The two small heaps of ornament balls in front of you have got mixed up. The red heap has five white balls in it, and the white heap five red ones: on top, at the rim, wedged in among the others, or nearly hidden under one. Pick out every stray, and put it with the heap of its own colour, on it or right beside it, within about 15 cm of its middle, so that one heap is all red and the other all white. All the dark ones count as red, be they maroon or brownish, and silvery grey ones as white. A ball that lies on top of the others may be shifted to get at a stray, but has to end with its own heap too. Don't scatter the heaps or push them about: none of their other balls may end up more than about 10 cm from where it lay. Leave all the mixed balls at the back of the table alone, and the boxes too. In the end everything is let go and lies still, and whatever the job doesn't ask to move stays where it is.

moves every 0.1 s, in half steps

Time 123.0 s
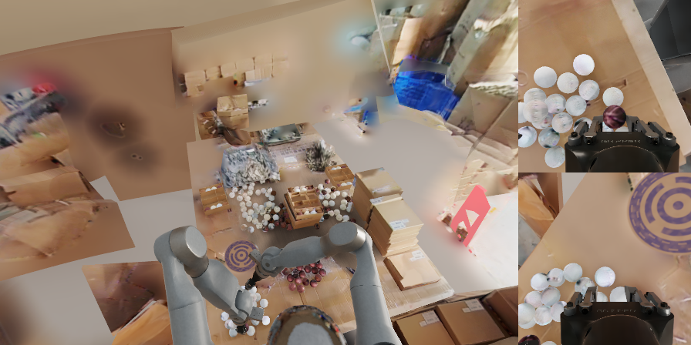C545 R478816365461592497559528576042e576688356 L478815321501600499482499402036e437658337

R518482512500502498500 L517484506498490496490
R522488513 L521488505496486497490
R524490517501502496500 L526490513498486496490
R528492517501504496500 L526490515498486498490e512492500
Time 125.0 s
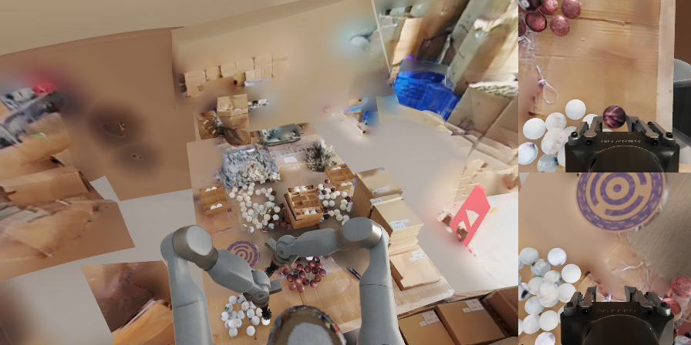C545 R503814377472596499568520571042e585679354 L503811332514599493530489405036e440661339

R523498519502504498500 L526500513498488496490
R527498519500504496500e498482498 L526500511498488496490
R527496519e496480497 L528500513498486496490
R527496523501502496500 L528500511496486497490
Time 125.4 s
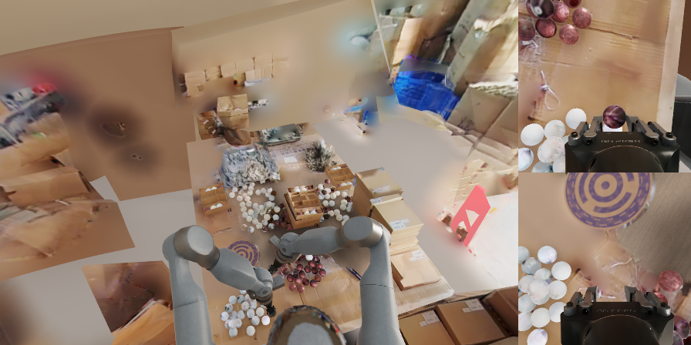C545 R508814379475597498569519569042e585677354 L508811334517598492539486409036e441663340

R527498519 L528500511498488498490
R525498519502504498500 L526500513498488498490
R527496519501504496500 L527500509496486497490
R527496519e494482497 L526502513498486496490
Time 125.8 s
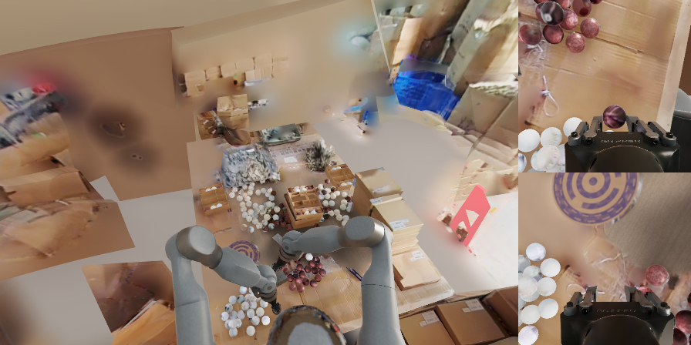C545 R513814382477597499571518568042e586676353 L513811337519598492548484414036e442665341

R527496521502504498500e492480497 L528500513498486496490
R527498521501504496500 L528500511498486496490
R522498517 L528500513498488496490
R522496517501502496500 L528500511496488499490
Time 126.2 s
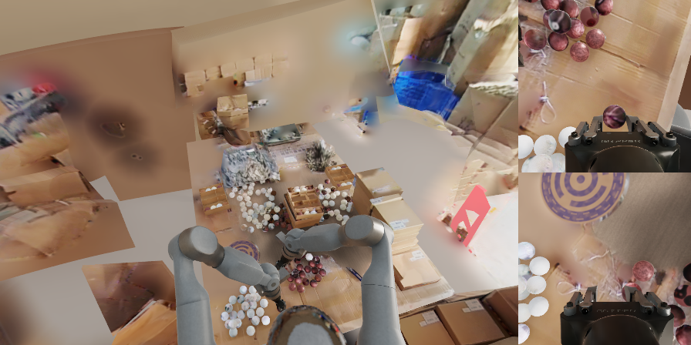C545 R518814384479598499573516567042e586673353 L519811339522597493556481419036e443668342

R527496519 L528500513498486498490e495524507
R525496521502502498500 L530500512498486496490e491526505
R527498519501504496500e492486497 L527500509496486497490
R527496519e488482498 L526500513498486496490
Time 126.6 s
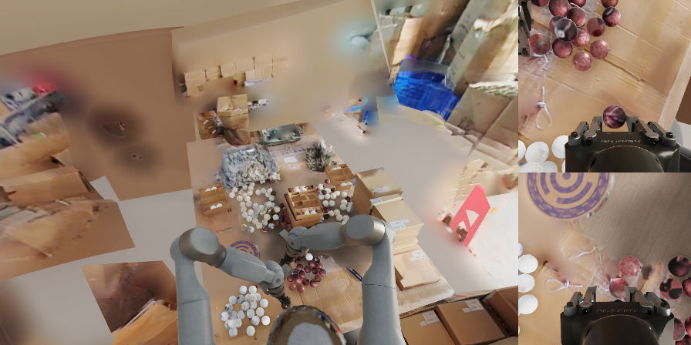C545 R523814387482598500574514565042e586672353 L524811342524597493563479426036e443672343

R525496519501502496500 L528500513498488496490
R527498521 L528500511496488497490
R525496519501502496500 L530498512498486496490e495528505
R525496519 L526500513498486496490e490530503
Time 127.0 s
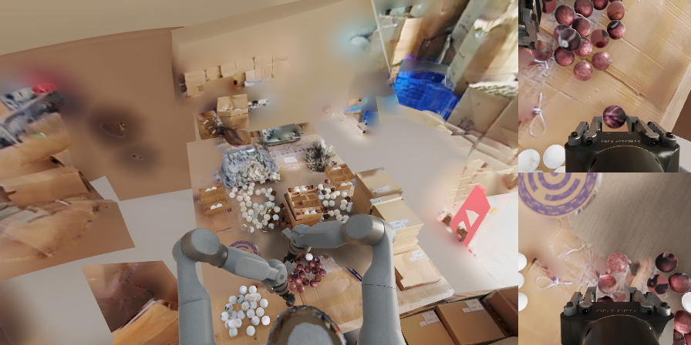C545 R528814390485599500575512565042e585671353 L530811344527596494570476432036e443675344

R525496519502504498500 L527500509496486497490
R527498519500504496500e490488499 L528500513498486496490
R527496519e486486498 L530498512498486496490
R527496523501502496500 L528500511496486497490e492532503
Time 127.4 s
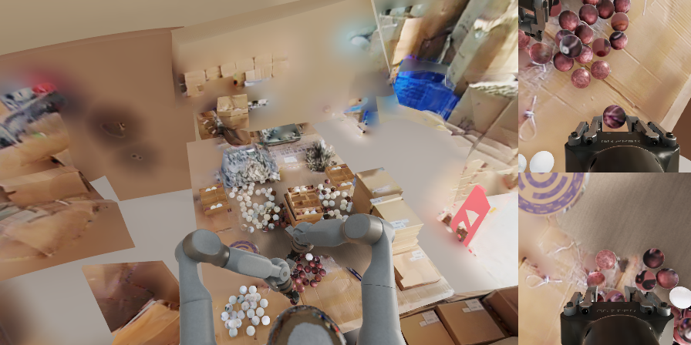C545 R534814393487599499577510563042e585670352 L536811347530595495576473441036e444679344

R527496521 L528500513498488496490e488538503
R524496517502502498500 L528500511498486496490
R527496519501504496500 L530498510498486496490
R527496519e490492499 L530498510496486497490
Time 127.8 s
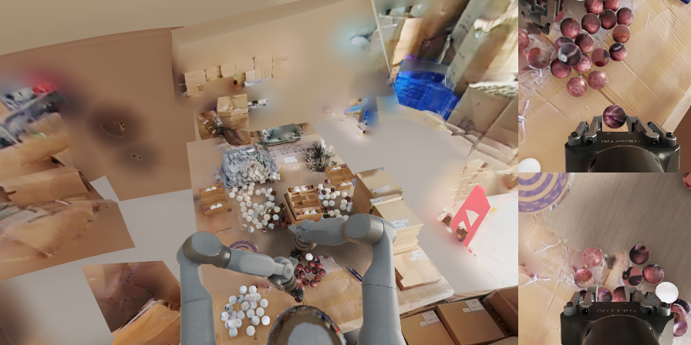C545 R539814395489599500578509562042e585669352 L540811349532595496581471449036e443684345

R525496521501502496500e488490500 L528500513496486497490e496534502
R525498519 L528500513498488496490e492540501
R522496517502504498500 L528500511498486496490
R526498517501504496500 L530498512498486496490
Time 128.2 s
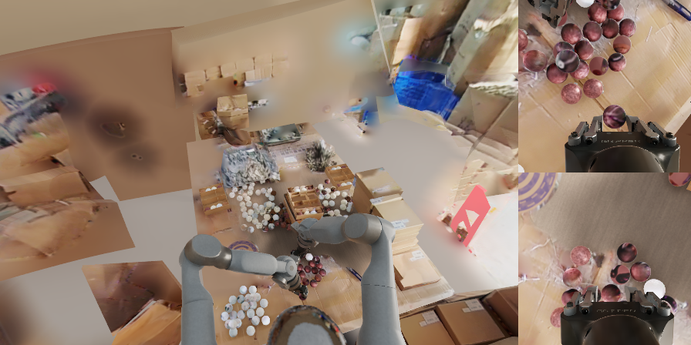C545 R544814397492600500580507560042e584669352 L545811351534594498585468458036e443690345

R529498519 L530500510498486496490
R527498519502502498500 L528500513496486497490e498538500
R526498515500504496500e486494500 L526500511496488497490e496542499
R526500515e482494500 L528502511498486496490
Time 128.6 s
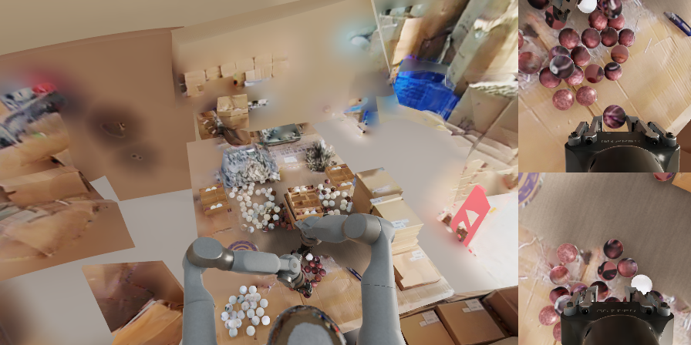C545 R549814400494600499581505559042e584668352 L551811354536593499588466467036e444695345

R523498519501502496500 L526502511498486496490
R523496519 L525502507498490496490
R518498514502502498500 L521504509498490496490e502532498
R518498512 L521504507498490496490e500536496
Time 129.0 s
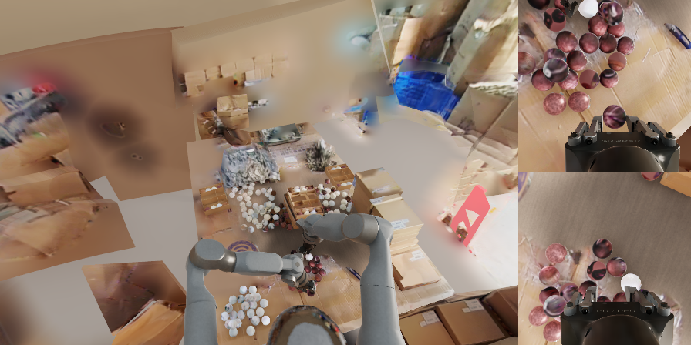C545 R553813402496600500582503558042e582668352 L555812355538593501589463474036e446699345

R518500512500502498500 L517504508498490498490
R515500510e488498501 L515500508498492498490
R513502508502500498500e484498502 L515504504498494498490
R511502509 L510508503
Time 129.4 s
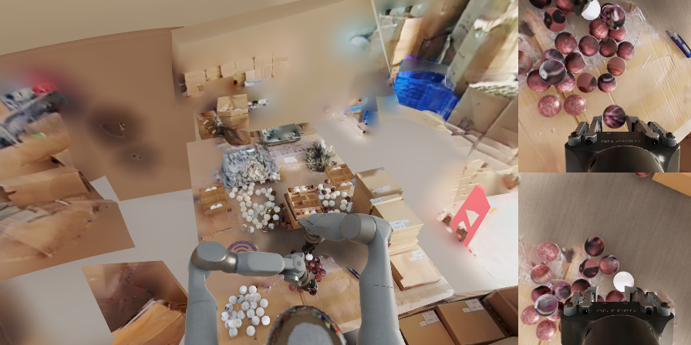C545 R556814404497600500582502557042e581669352 L558813357539592502590463479036e446703345

R507502509502502498500 L508508501500496498490e500522496
R507504509 L508508503500496498490e498524496
R507504507 L506508501498496498490
R507504505 L508506503498496498490
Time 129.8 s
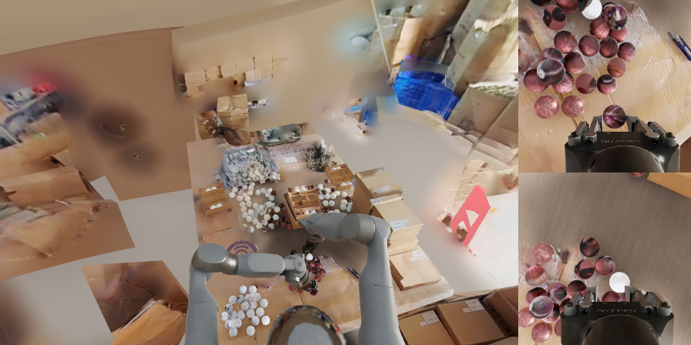C545 R557815405498600500583501556042e581669353 L559815358539592502591462482036e447706345

R509504505 L508506503
R509506505 L508506501500496498490
R509504507e490504501 L510506501
R509504507500502498500e488502501 L510506499498496498490
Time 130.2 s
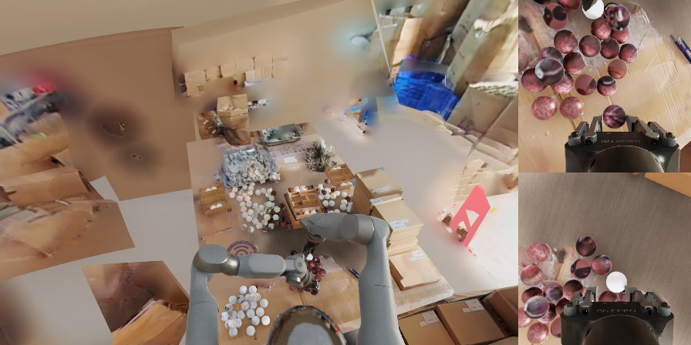C545 R559816405498600500583501556042e581670353 L560816358539592503591461485036e447708345

R509504507 L510506501
R505504507 L508506503500496498490
R507504505 L508506503500496498490
R505502505 L508504499
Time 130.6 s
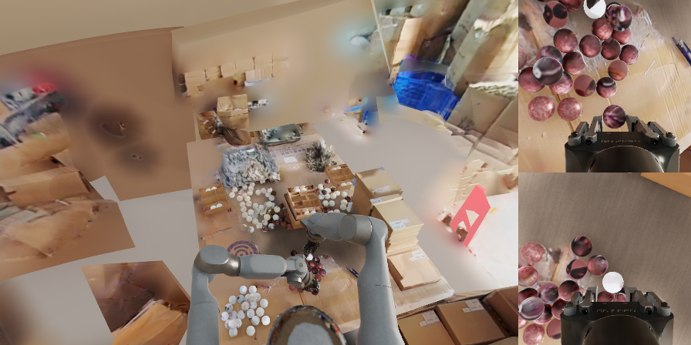C545 R560817406499600500583501556042e580671353 L561817359540592504591461487036e448709345

R502500504 L506502499
L504500500
hold
L504498500
L504498498
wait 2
R502506502 L502506498
R502512504 L502510498
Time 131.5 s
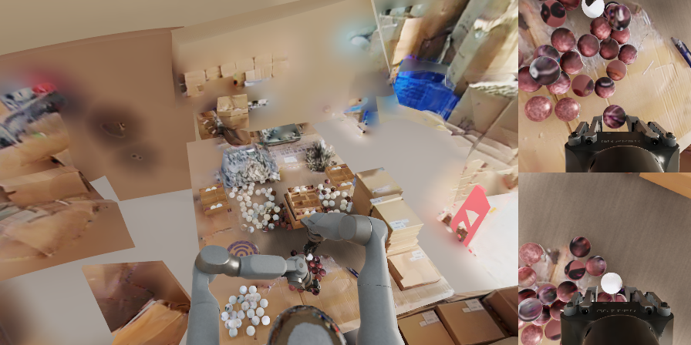C545 R560817407499600500583500556042e580671353 L562818358540591503591460487036e449709345

R502514502 L500514500
R502512500 L498512500
R500510500 L496512500
R500512500 L498512500
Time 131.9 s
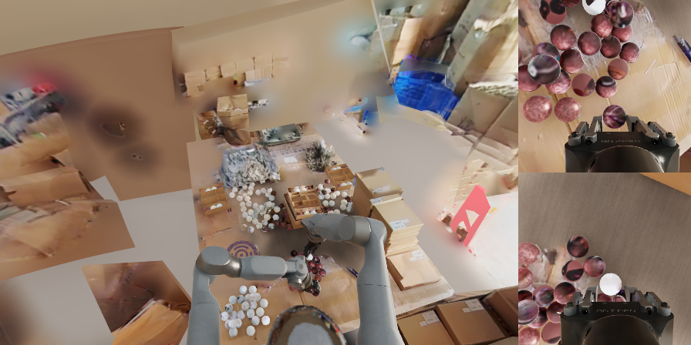C545 R561819407499600500583500556042e580673354 L562820358540591503591460487036e449711344

R500512500 L498512502
R500510500 L498510500
R500510500 L496510500
R498508500 L498508500
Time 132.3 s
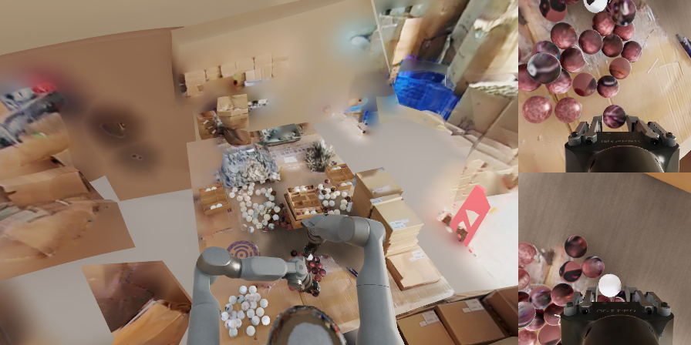C545 R561821407499600500583500556042e580675354 L562822358540591503591460487036e450712344

R498508498 L498508502
R498510500 L498510502
R498512500 L496512500
R496510499 L498512500
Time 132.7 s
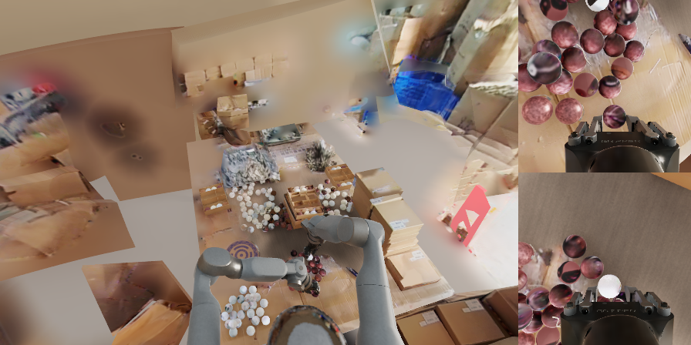C545 R561823407499600500583501555042e580677355 L562823358540591503591460487036e450712344

R496510499 L498510500
R496508500 L498508500
R498504500 L496506502
hold
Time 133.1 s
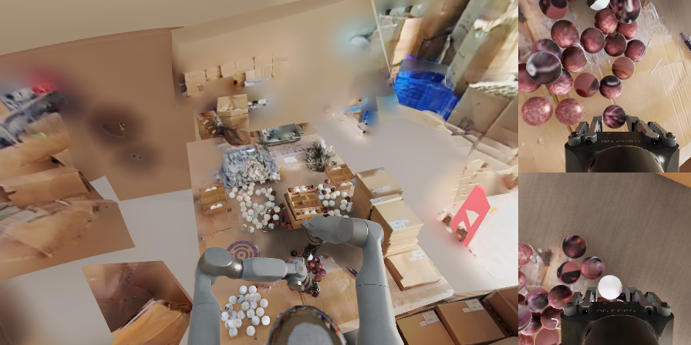C545 R561824407499600500583501556042e580677355 L562824358540591504591460487036e451712344

hold
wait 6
R500500500500500500483 L500500500500500500514
R500500500500500500483 L500498500500500500505
R500500500500500500488
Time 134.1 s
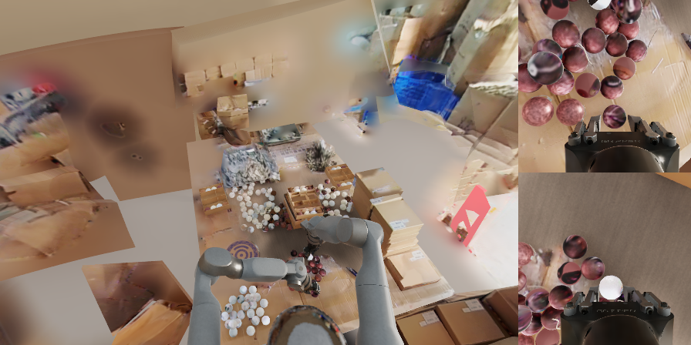C545 R561824407499600500583501556037e579677355 L562824358540591504591460487043e450712344

R500500500500500500489
R500488500500500500489 L496490499
R500476500500500500489 L490482499
R500466502 L488476500
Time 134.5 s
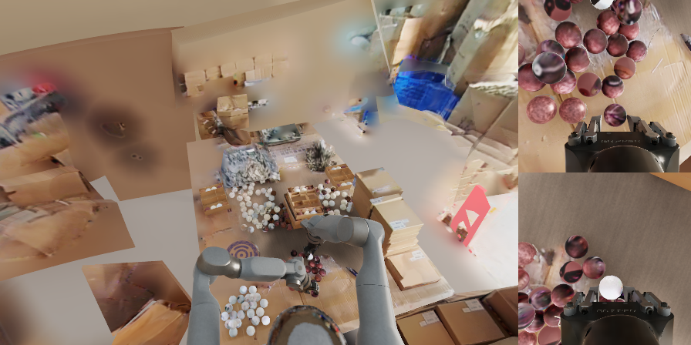C545 R561821407499600500583500556037e580675354 L560822358540592504591461487041e449711344

R500478500 L494484499
R502480498 L494486497
R501474496 L487484496
R500466502500502502490 L486480498
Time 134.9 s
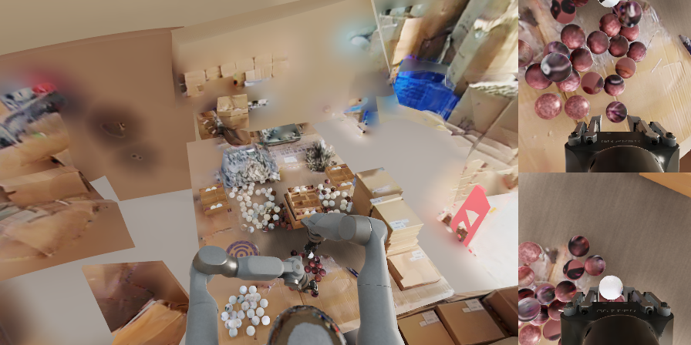C545 R561817407499600500583500556037e580671353 L558820358540592504591461487041e446709344

R500468500499504504490 L487480496500500502500
R500472498 L489482495
R498472496 L487482496500498502500
R493470495499504504490 L481484494500498504500
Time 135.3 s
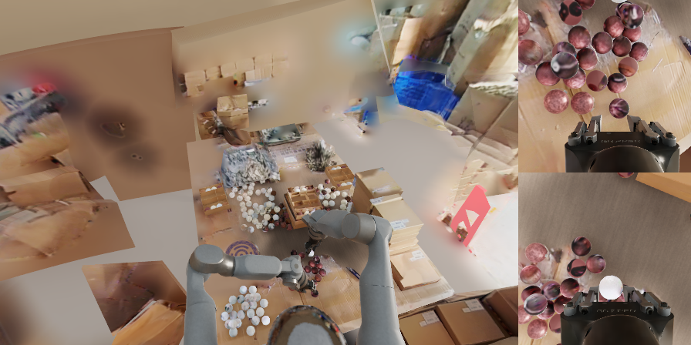C545 R561811406498600499584502555037e581667352 L555817357538592504592462488041e444706344

R493470493499504506490 L481482492
R493470493 L483482492502500504500
R493474493500502504490e493474491 L485486494
R489478489499504504490e491474491 L485488490
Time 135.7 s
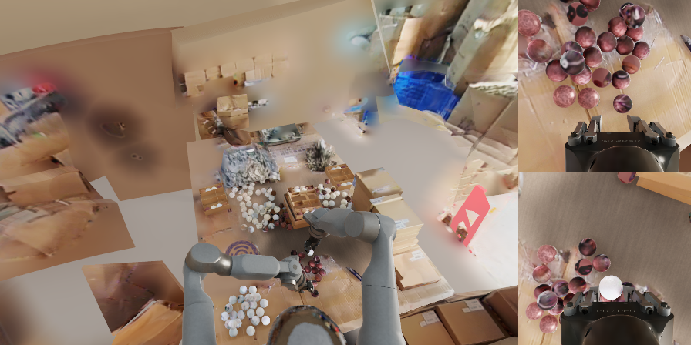C545 R559806405495600499585505553037e582662350 L552814356537593505593464488041e441704344

R490480483 L477490495500500504500
R485482480499502504490 L477490493503498506500
R483482480 L481488490e483498496
R486484484499502504490 L481492490500500504500e483500496
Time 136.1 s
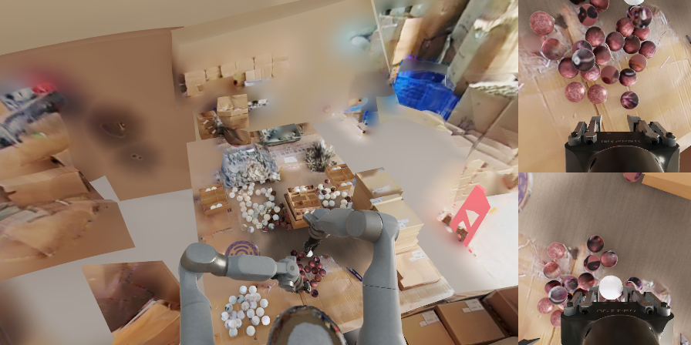C545 R557803402493600499585507552037e582658349 L547812355534594507594467489041e438702343

R482488482499504504490 L483492492
R481494478 L483492490500500502500
R479496476500502504490 L477492493500500504500
R479496474499502504490 L477492491500500504500
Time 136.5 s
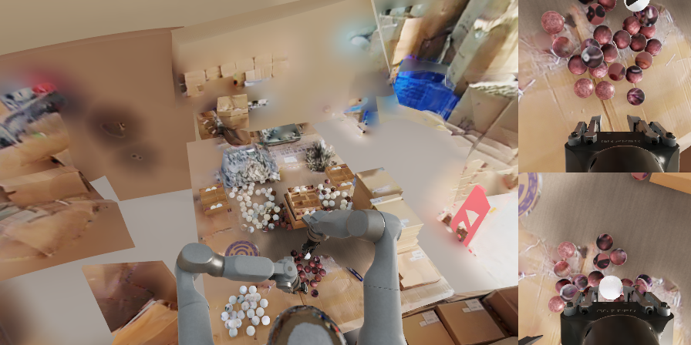C545 R553802397491600498586509550037e582656348 L543810353532595507594469489041e435701343

R481496478 L481492490502500504500
R483500480499502504490 L479494491
R479500478 L479494491500500504500
R479502474499504504490 L475494493
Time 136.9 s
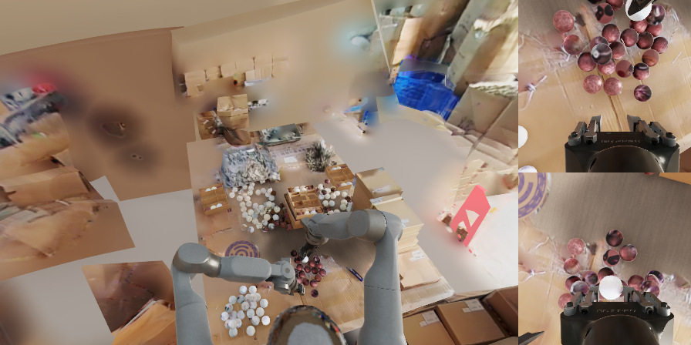C545 R550802393488599498587511548037e583655347 L539809352529595508595471489041e433699342

R479500476499504504490 L479492491502500504500
R481500478 L479496491
R481500480500502504490e522502497 L481494490500500504500
R479500478501502506490e528504497 L475494493
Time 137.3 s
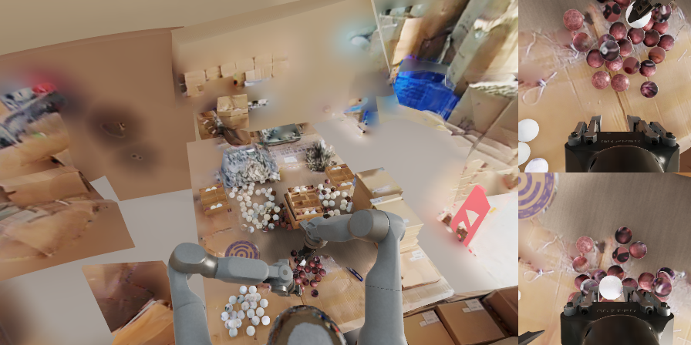C545 R546803389486599498587513547037e584655347 L534808350527596509596474489041e430697341

R479502474499504506490 L477492493502500504500
R478504472 L477494491
R481502476499502504490 L483494490500500504500
R479500478e522508499 L477496493
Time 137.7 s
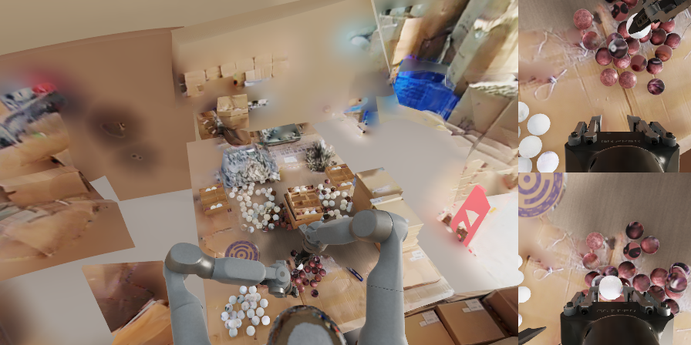C545 R542804385484599498588515545037e586655346 L530807349525596510597476489041e427696340

R481500478499502504490e526510499 L479494491502500504500
R476504473497502506490 L475494491
R478504472497504504490 L478492489500500504500
R481502476 L479494493
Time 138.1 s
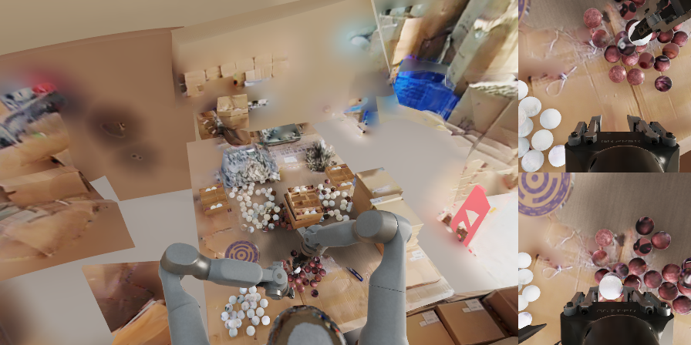C545 R539804381481598497588518543037e589656346 L525806347522597511597479489041e425694339

R481502478499502504490e522510499 L481494492502500504500
R479502476e528514500 L477496491
R478504472499502504490 L476494489500500504500
R476504471497502506490 L475494491501498506500
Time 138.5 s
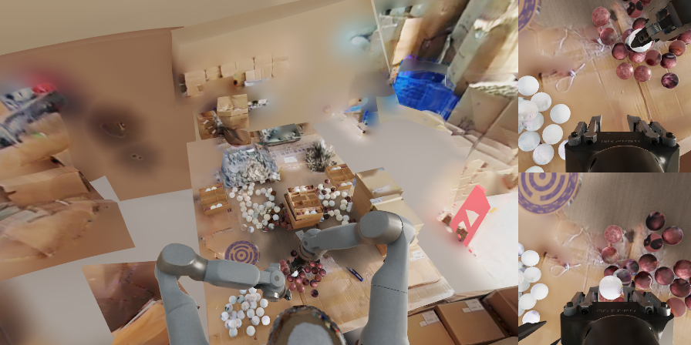C545 R535805376479598497588520543037e592658346 L521805346520597512598481490041e422692338

R483504476 L481492492
R483504478499504504490 L481494490
R479502476e522514499 L477494493502500504500
R480502470499502504490e526518501 L475494491
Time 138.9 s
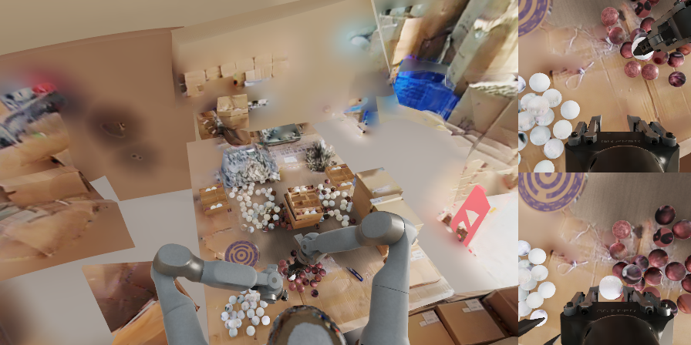C545 R532806372477597498589522541037e594659347 L517804345518598513598484490041e420691337

R476502471497502506490 L478494489500500504500e483502492
R483504476 L479494493e485504492
R481502478498504502490 L483494492500500504500
R479502474499504504490e520518501 L479494493
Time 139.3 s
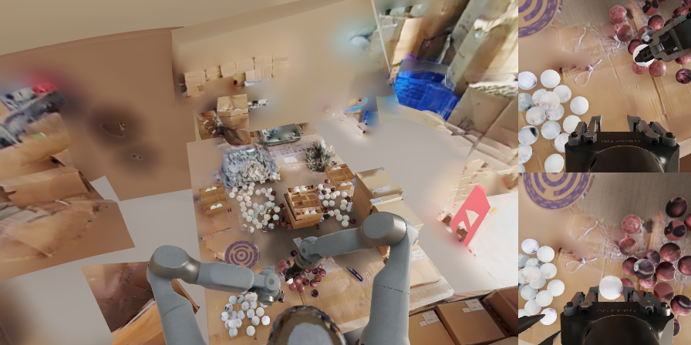C545 R528806368475597497589524539037e595661347 L512803343515598513599486491041e417691335

R478504472e526524501 L479492491502500504500
R478504472497502504490 L475492491
R479502476 L481494490502500504500
R481502478499502504490 L479496493
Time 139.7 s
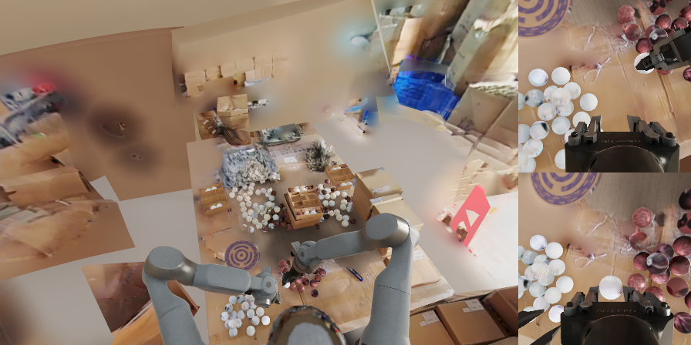C545 R524807364473596497589527537037e598664347 L508802342513598515599489491041e415689334

R481502474499502504490e520522499 L479494491500500504500
R480504472499504504490e526528501 L475492491
R478502472497504506490 L477492491500500504500e483502490
R481502474 L479494493e487506492
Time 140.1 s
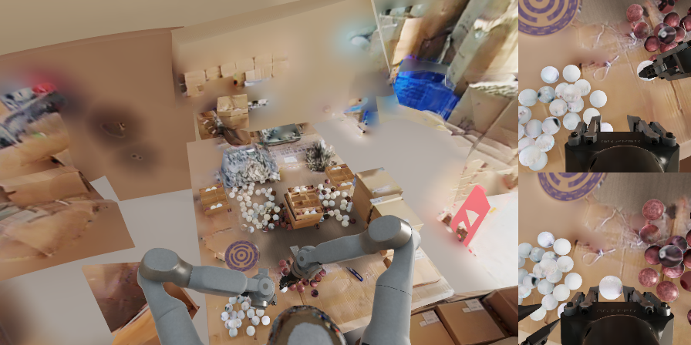C545 R521808359470595497589529535037e601668347 L503801340510598515599491492041e412688332

R481502478499502504490 L485494490502500504500
R479502474e522530499 L479494491
R480502470499502504490e526536499 L479494491500500504500
R476502471497504506490 L475494491
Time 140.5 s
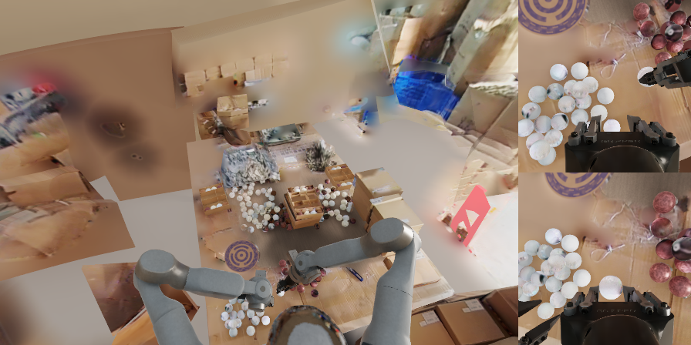C545 R517808355468595497589531534037e604673348 L499800339507598516599494492041e410688330

R483502478 L481494492502500504500
R481502478499502504490e516528500 L479494493
R479502474e522536499 L481494490500500504500
R478504470497502504490 L475494491
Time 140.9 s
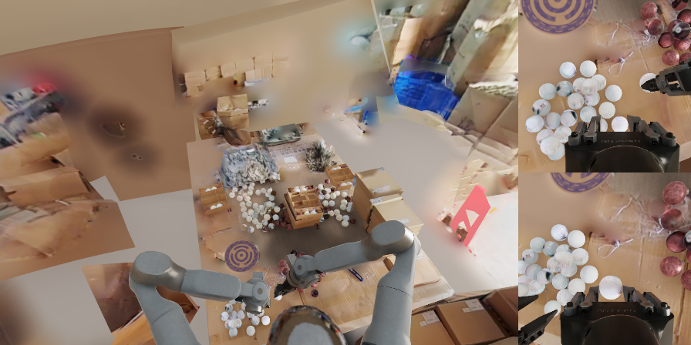C545 R513809351466594497589533532037e606677348 L495799337505598517600496492041e407687328

R477502475497502504490 L477492491502500504500e484502486
R483502478499504504490 L479494493
R483504478e516534498 L484494488500500502500
R485506476498500502490e518540498 L481494490
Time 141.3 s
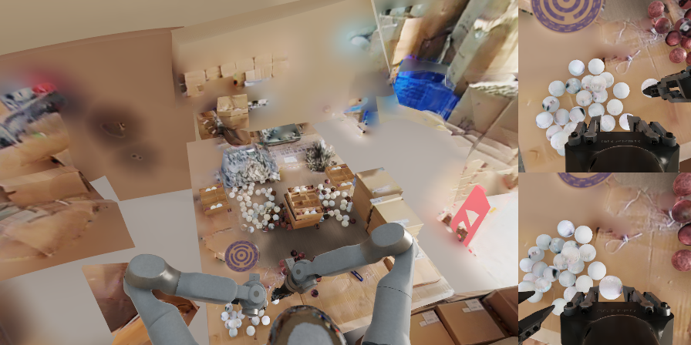C545 R510810347464593497588535531037e606682348 L491798336503598518600498493041e404686326

R481506478497502504490 L481494492500500504500
R484504482 L483496494
R488504483499502504490 L485496496502500504500
R488504483e508522499 L485496496
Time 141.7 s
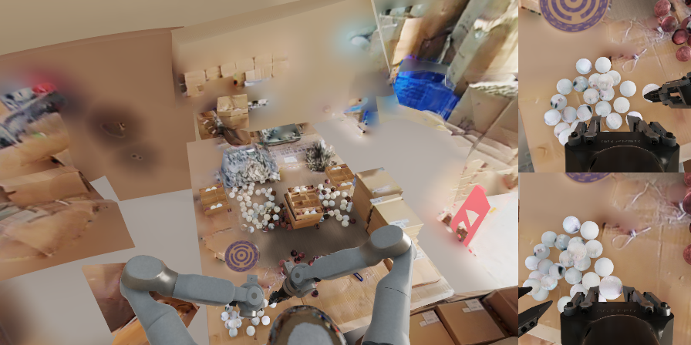C545 R507812344462592497588537530037e607686348 L487797335501598519600501493041e403686324

R490504485e508522497 L489496493
R491506489 L489496495
R493506493500502502490 L489496495
R495508493 L490496497500500502500
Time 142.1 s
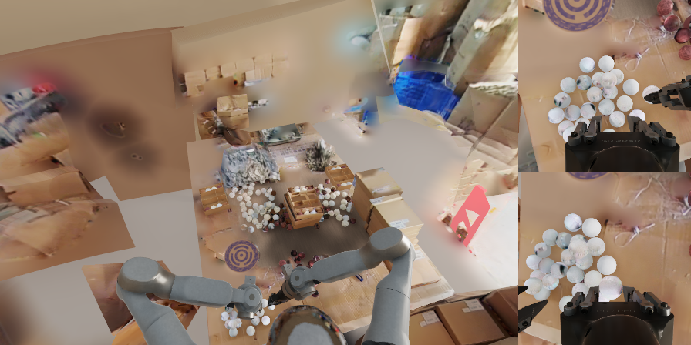C545 R506813342461592497588538529037e607689348 L485796334500598519600501493041e401685322

R495508491 L490496497
R495508491498500502490 L490498497
R497508492 L489498495
R498508496 L491496495500500502500
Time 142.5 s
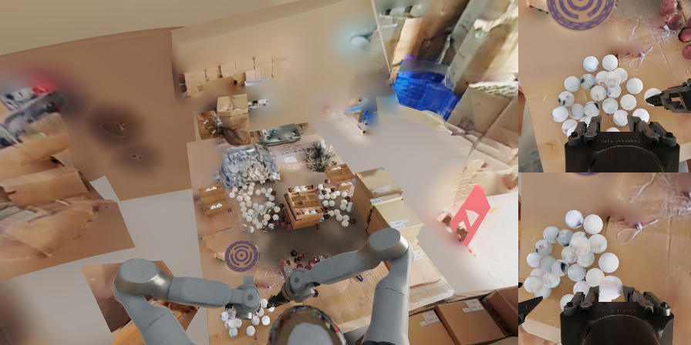C545 R505814341460592497588539528037e607691349 L483796333500598519600502493041e400685321

R498508496 L494496497
R496508497 L492498497
R495510495498502502490 L492498497
R495510495 L492496497502500502500
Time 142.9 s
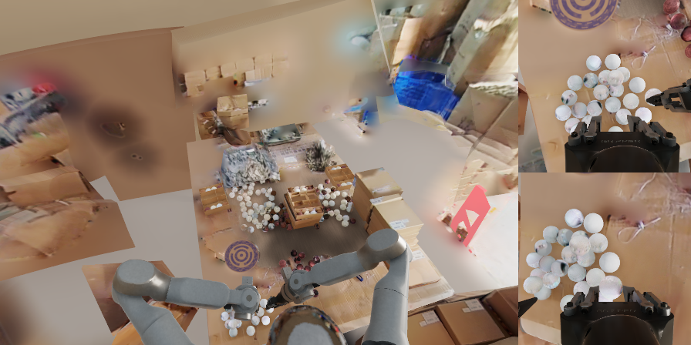C545 R504816340460591497588540528037e606692349 L482795333499598519600502494041e399684320

R497510494 L492496497
R498508496 L491498495
R498504498e490494503 L494498497
Re492492503
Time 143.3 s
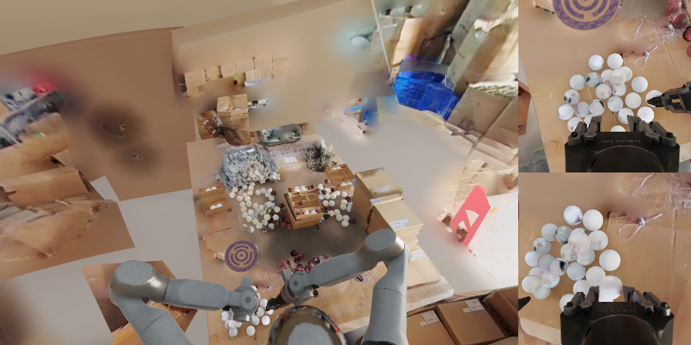C545 R504817339459591496587540527037e605693349 L481795332499598520600503494041e398684319

hold
hold
hold
R500508502
R500518502
